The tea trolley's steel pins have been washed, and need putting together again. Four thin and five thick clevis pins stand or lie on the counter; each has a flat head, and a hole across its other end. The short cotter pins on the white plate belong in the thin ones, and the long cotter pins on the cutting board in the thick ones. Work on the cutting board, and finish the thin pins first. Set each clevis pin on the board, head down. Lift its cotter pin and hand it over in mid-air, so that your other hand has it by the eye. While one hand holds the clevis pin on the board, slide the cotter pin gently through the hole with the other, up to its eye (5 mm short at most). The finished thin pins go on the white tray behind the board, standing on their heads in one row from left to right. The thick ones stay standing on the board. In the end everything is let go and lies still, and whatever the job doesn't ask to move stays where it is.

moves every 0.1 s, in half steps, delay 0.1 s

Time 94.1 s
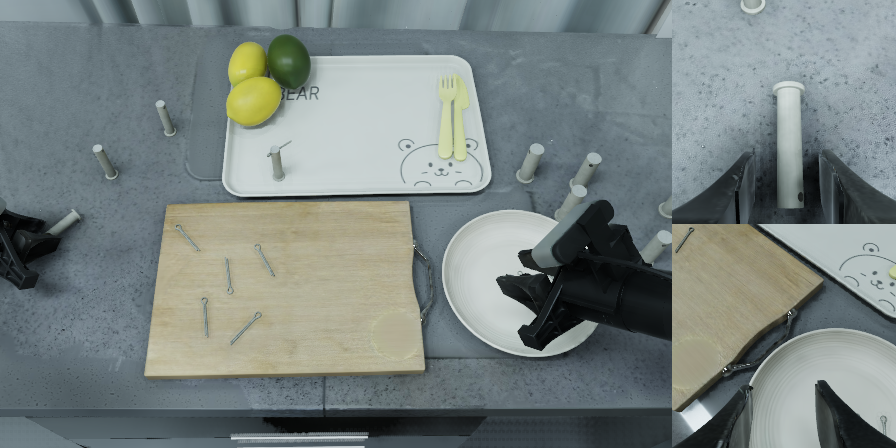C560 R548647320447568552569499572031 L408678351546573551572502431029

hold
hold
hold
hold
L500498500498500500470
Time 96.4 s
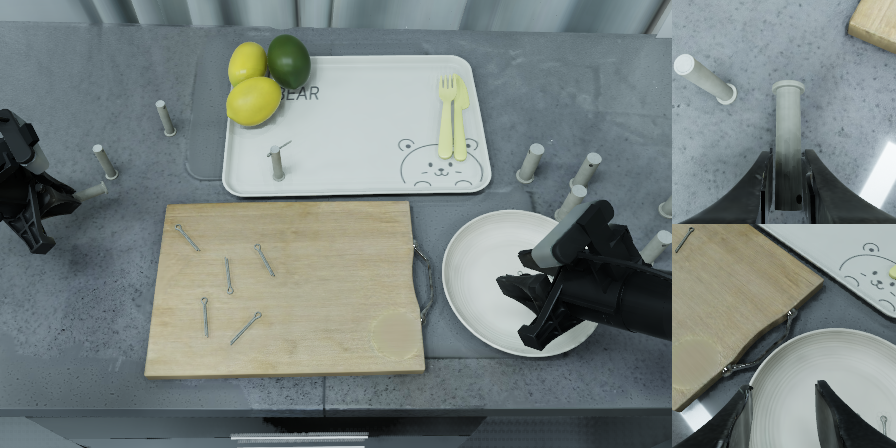C560 R548647320447568552569499572031 L421665356540584537549515414012

L558478504504534534490
L556480502506534536490
L554480502508534536490
L552480503510534535490
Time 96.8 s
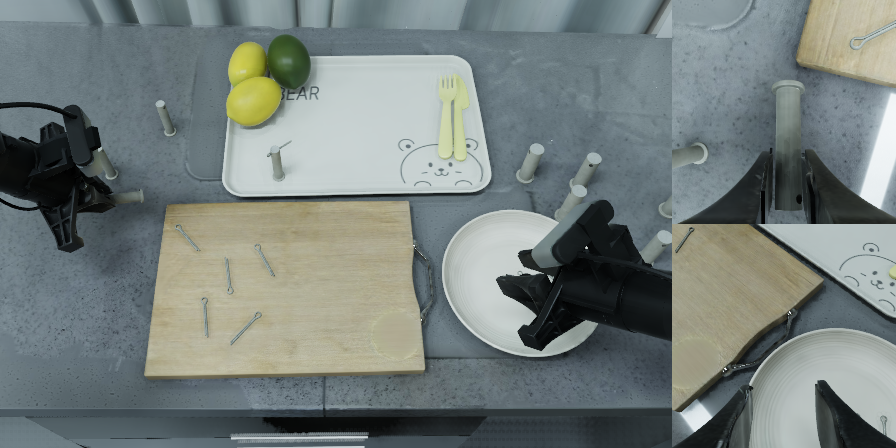C560 R548647320447568552569499572031 L432664355533590527525520405012

L548480505512534535490
L548480505514534537490
L546478505514534537490
L546478505516534537490
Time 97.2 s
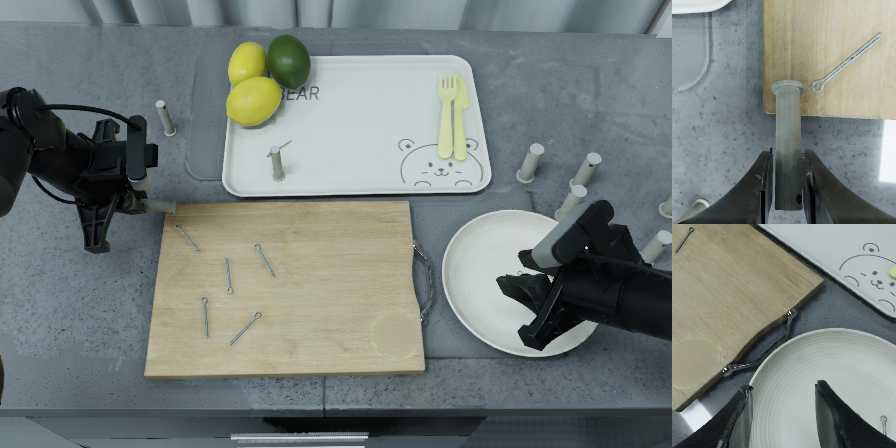C560 R548647320447568552569499572031 L444664353521595522497523403012

L545476507518534537490
L545474507520536535490
L543472511522536535490
L543470511524536534490
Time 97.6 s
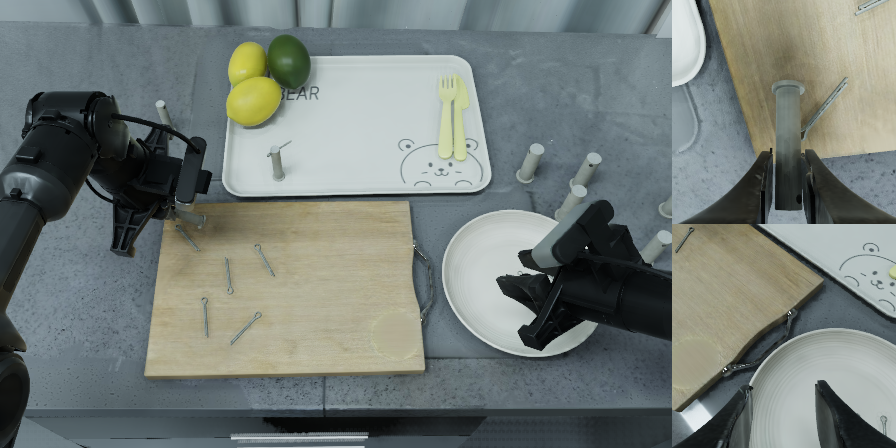C560 R548647320447568552569499572031 L452664351511597521475523406012

L545470513526538534490
L547468513528540534490
L547466515530540534490
L549464515532540532490
